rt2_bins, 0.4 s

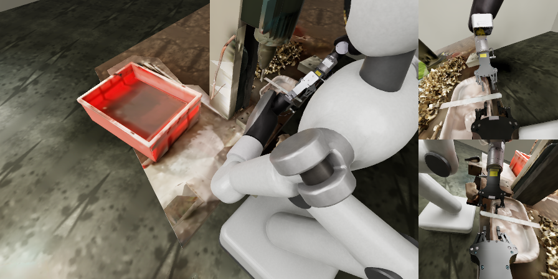R 266 -351 39, 11 83 -54, 96 6 27, 31. L 260 -279 41, 11 -82 -56, -96 6 -27, 30. Camera -19 520 788, 42 -42 -81, -70 -71 0

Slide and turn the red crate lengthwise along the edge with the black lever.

0 128 118 137 128 128 127 141 124 137 144 128 128 128 141
